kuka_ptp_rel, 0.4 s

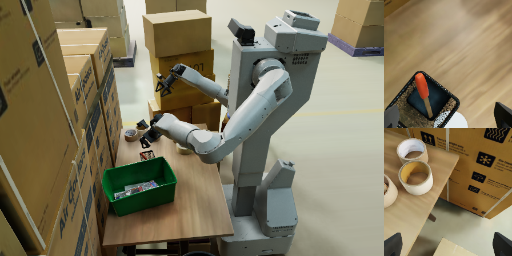R joints 1 -17 -33 105 28 -41 76, 526 -485 221, 70 31 -65, 41 -91 0, 79. L joints 67 40 -92 -99 98 41 -30, 601 8 170, 37 -34 -86, -62 -78 5, 87. Camera 502 1334 1161, -9 -82 -56, -99 11 0

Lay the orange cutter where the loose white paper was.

R: GRIP(80.2)
L: PTP_REL {A1 2.93, A2 0.20, A3 -4.19, A4 0.27, A5 8.08, A6 0.85, A7 -6.15}
L: GRIP(88.1)
